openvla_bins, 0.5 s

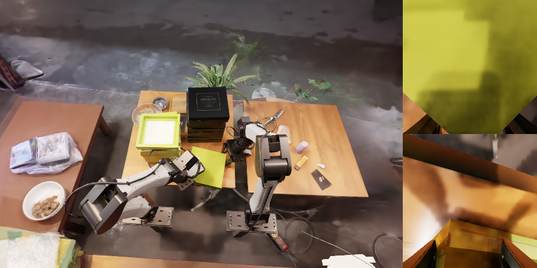R 116 116 1065, -49 55 68, 31 84 -45, 53. L -66 202 993, 19 31 93, 55 75 -36, 52. Camera 1000, 3 -50 -86

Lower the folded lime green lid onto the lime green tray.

125 132 135 124 139 121 134 124 136 141 124 140 122 136
